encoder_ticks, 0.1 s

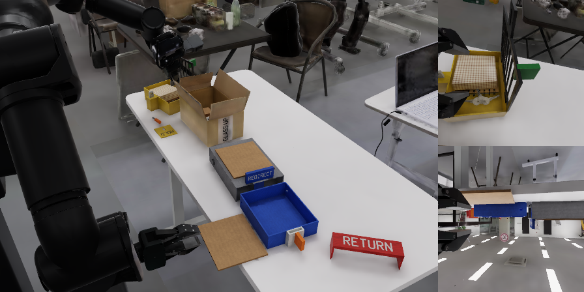R joints -9 -49 89 -109 -2 60 -85, 259 -234 53, 100 -5 1, -1 0 100, 31. L joints -76 63 -97 -88 123 40 75, 448 474 133, 17 59 -79, 22 -80 -55, 57. Camera 39 -869 761, 34 75 -56, 91 -42 0
1943,1489,3056,808,2023,2726,1076,31,1185,2769,946,1042,3450,2506,2905,57

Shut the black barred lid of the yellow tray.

1943,1489,3056,808,2023,2726,1076,30,1122,2802,978,1026,3508,2577,2926,52
